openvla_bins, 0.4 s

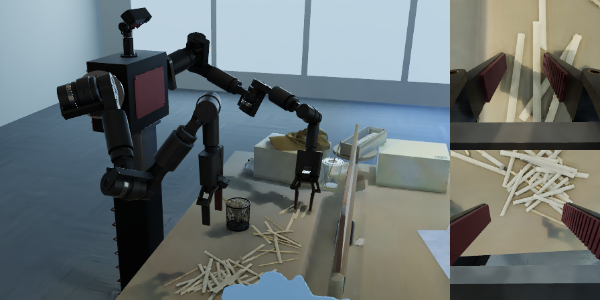R -37 203 1497, 1 93 36, -36 34 -87, 86. L 301 219 1920, -16 97 -18, -95 -10 29, 49. Camera 885, 0 -94 -34

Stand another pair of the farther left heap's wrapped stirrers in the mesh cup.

128 128 128 128 128 128 255 128 131 129 128 128 128 148
